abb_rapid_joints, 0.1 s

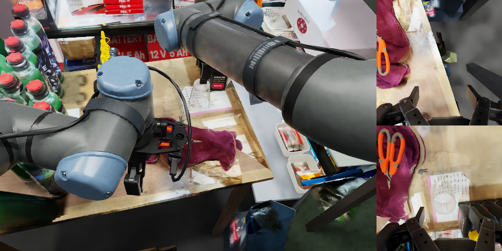R joints -66 -122 -77 -71 90 -68, 692 -150 147, 0 0 -100, 100 1 0, 75. L joints -110 -88 -120 -62 90 80, 363 36 161, 0 -1 -100, -98 19 0, 80. Camera 76 -5 752, 57 -11 -81, -11 -99 6
T_ROB_R: MoveAbsJ [-66.5,-122.4,-76.7,-71.4,90.3,-67.6], vmax, fine, tool0;
T_ROB_R: g_MoveTo 75.3;
T_ROB_L: MoveAbsJ [-109.7,-87.9,-119.7,-62.2,89.7,80.4], vmax, fine, tool0;
T_ROB_L: g_MoveTo 80.5;

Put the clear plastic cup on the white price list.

T_ROB_R: MoveAbsJ [-66.5,-119.6,-72.5,-78.0,90.3,-67.5], vmax, fine, tool0;
T_ROB_R: g_MoveTo 75.6;
T_ROB_L: g_MoveTo 80.1;
